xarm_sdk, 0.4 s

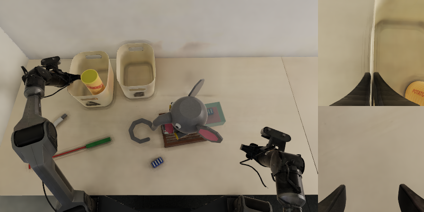R 177 -344 161, 30 -14 -94, -40 -92 1, 57. L 517 422 130, 48 -8 -88, 8 -99 13, 2. Camera 21 8 915, 42 1 -91, 0 -100 -1
right.set_servo_cartesian([177.0, -344.0, 161.4, 179.7, -19.6, -23.6])
right.set_gripper_position(512)
left.set_servo_cartesian([516.7, 422.0, 130.1, 171.5, -27.6, 8.5])
left.set_gripper_position(21)

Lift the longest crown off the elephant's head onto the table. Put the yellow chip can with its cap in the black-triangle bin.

right.set_servo_cartesian([177.1, -344.1, 161.3, 179.7, -19.6, -23.6])
right.set_gripper_position(504)
left.set_servo_cartesian([516.8, 430.6, 126.1, 172.4, -27.2, 7.9])
left.set_gripper_position(0)
